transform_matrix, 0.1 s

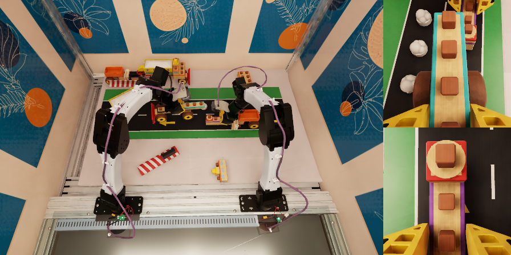R 401 -159 49, -1 49 -87, 100 0 -1, 31. L 417 35 134, 10 -66 -75, -99 -12 -4, 31. Camera -166 -1 943, 50 -1 -87, -1 -100 0
right matrix: 0.011 1.000 -0.011 0.401 0.872 -0.004 0.490 -0.159 0.490 -0.015 -0.872 0.049; gripper: 0.031
left matrix: 0.064 -0.993 0.104 0.417 -0.745 -0.117 -0.657 0.035 0.664 -0.035 -0.747 0.134; gripper: 0.031

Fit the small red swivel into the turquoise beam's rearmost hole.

right matrix: 0.001 1.000 -0.013 0.400 0.863 0.005 0.505 -0.157 0.505 -0.012 -0.863 0.054; gripper: 0.000
left matrix: 0.016 -1.000 0.000 0.399 -0.731 -0.012 -0.682 0.027 0.682 0.011 -0.731 0.130; gripper: 0.000
